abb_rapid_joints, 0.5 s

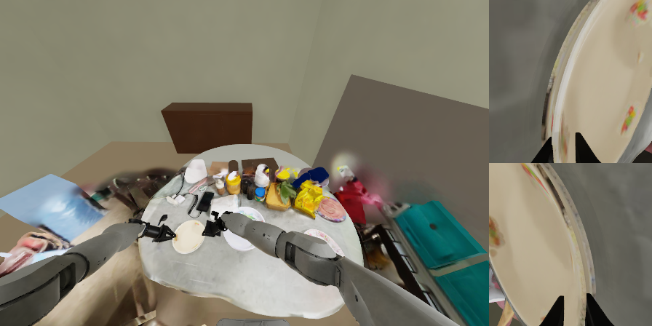R joints -43 1 83 45 -116 -37 -9, 504 299 35, -6 72 -69, 6 -68 -73, 14. L joints 39 56 -80 -44 78 46 61, 488 477 34, 6 -74 -67, 6 -66 75, 13. Torso joints -143. Base. Camera 155 59 880, 77 1 -64, 1 -100 0
T_ROB_R: MoveAbsJ [-42.9,1.3,82.9,45.1,-116.4,-36.7,-9.3], vmax, fine, tool0;
T_ROB_R: g_MoveTo 13.6;
T_ROB_L: MoveAbsJ [38.9,56.0,-80.2,-44.3,77.8,45.9,61.4], vmax, fine, tool0;
T_ROB_L: g_MoveTo 13.2;
Set_torso [-142.6];
Set_base [0.0,0.0,0.0];

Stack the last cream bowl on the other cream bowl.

T_ROB_R: MoveAbsJ [-42.9,-6.9,80.4,59.7,-120.6,-36.0,-18.8], vmax, fine, tool0;
T_ROB_R: g_MoveTo 39.5;
T_ROB_L: MoveAbsJ [39.9,61.6,-80.5,-48.7,77.7,47.3,63.0], vmax, fine, tool0;
T_ROB_L: g_MoveTo 39.5;
